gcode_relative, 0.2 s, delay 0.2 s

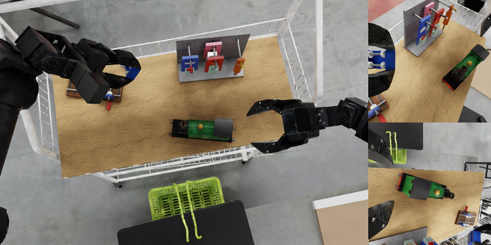R 344 -229 139, 19 63 -75, 98 -9 18, 66. L 542 19 180, 1 -59 -81, -48 71 -52, 38. Camera 205 -27 979, 23 -6 -97, -24 -97 0

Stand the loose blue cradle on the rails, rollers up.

T1 G91 G1 X7.8 Y20.7 Z-5.3 A4.2 B3.2 C-4.4 S66.6
T2 G91 G1 X1.6 Y15.8 Z-5.8 A4.7 B-3.6 C-5.9 S0.0
